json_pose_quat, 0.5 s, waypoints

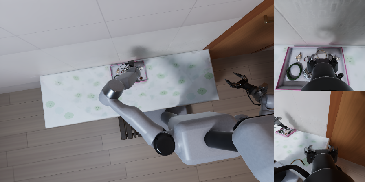R 288 -438 231, 71 33 -62, 40 -92 -3, 88. L 535 290 15, 40 1 -92, 2 -100 0, 72. Camera 212 297 1284, 8 -2 -100, -17 -99 0
{"right": {"position": [0.288, -0.438, 0.231], "rotation": [0.103, -0.882, -0.175, -0.426], "gripper": 0.088}, "left": {"position": [0.535, 0.290, 0.015], "rotation": [0.003, -0.979, -0.007, -0.205], "gripper": 0.072}}

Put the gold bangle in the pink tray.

{"left": {"position": [0.536, 0.290, 0.044], "rotation": [0.002, -0.979, -0.008, -0.206], "gripper": 0.073}}
